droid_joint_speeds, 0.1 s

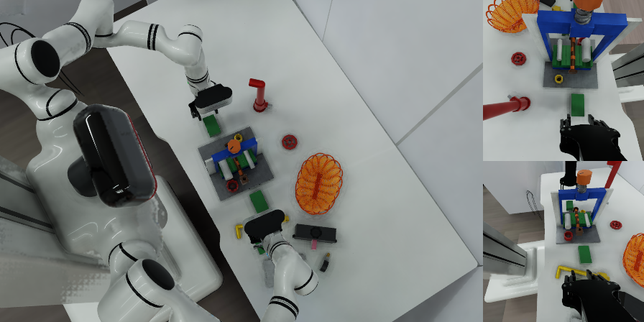R joints 22 77 -133 -83 -87 -52 -248, 266 -181 60, 2 49 -87, 99 -10 -3, 32. L joints -34 -97 119 79 124 80 -121, 300 182 46, -2 -15 -99, -99 10 0, 46. Camera 144 -314 1347, 13 24 -96, 87 -49 -1

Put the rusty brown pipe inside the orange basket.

[0.34, 0.19, -0.12, -0.14, -0.30, 0.06, 0.65, 0.43, 0.00, 0.00, 0.00, 0.00, 0.00, 0.00, 0.00, 0.15]
